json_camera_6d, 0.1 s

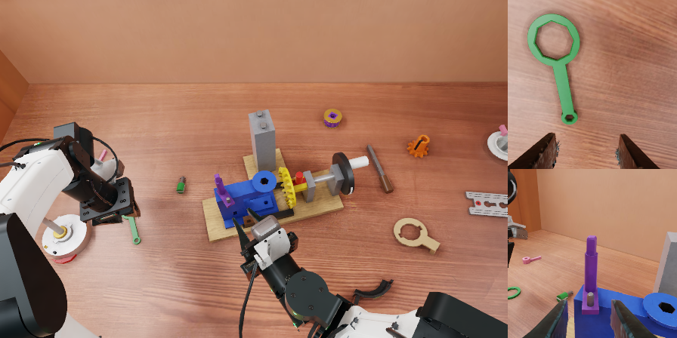R -16 90 606, -55 -71 44, 83 -51 21, 28. L -272 97 736, 18 45 87, 95 -32 -4, 39. Camera 754, -6 -49 -87
{"right": {"position": [-0.016, 0.090, 0.606], "rotation": [-0.075, -0.482, -0.873, 0.834, -0.511, 0.211], "gripper": 0.028}, "left": {"position": [-0.272, 0.097, 0.736], "rotation": [-0.260, -0.833, 0.488, 0.948, -0.317, -0.035], "gripper": 0.039}}

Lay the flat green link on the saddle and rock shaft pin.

{"right": {"position": [-0.016, 0.089, 0.606], "rotation": [-0.073, -0.483, -0.872, 0.833, -0.510, 0.213], "gripper": 0.028}, "left": {"position": [-0.286, 0.092, 0.747], "rotation": [-0.350, -0.807, 0.476, 0.934, -0.342, 0.106], "gripper": 0.039}}
